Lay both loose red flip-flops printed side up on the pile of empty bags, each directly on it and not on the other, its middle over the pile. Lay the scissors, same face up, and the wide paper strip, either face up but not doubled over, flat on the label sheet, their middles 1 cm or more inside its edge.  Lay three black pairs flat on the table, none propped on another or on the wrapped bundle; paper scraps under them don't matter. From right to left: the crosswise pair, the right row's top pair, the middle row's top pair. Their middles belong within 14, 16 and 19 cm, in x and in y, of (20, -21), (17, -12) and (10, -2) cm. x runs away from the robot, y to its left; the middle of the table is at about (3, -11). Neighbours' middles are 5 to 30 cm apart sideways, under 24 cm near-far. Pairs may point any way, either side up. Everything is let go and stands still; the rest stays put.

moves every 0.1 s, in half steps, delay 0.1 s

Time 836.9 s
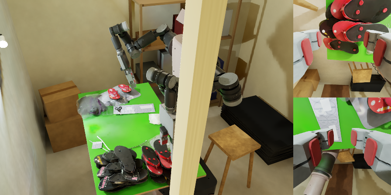C534 R476740643534592483500518598047e468682697 L529735476504600501464501593106e537678511

hold
hold
hold
hold
hold
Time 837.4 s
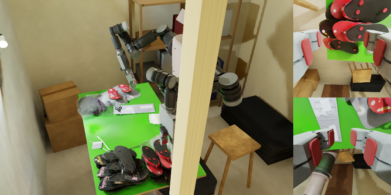C534 R476740643534592483500518598043e468682697 L529735476504600501464501593106e537678511

hold
hold
hold
hold
hold
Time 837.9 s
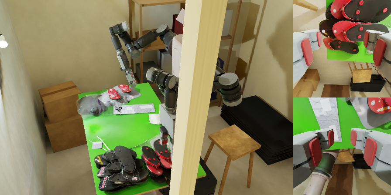C534 R476740643534592483500518598048e468682697 L529735476504600501464501593106e537678511

hold
hold
hold
hold
hold
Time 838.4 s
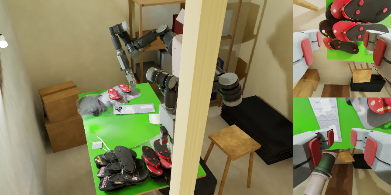C534 R476740643534592483500518598043e468682697 L529735476504600501464501593106e537678511

hold
hold
hold
hold
hold
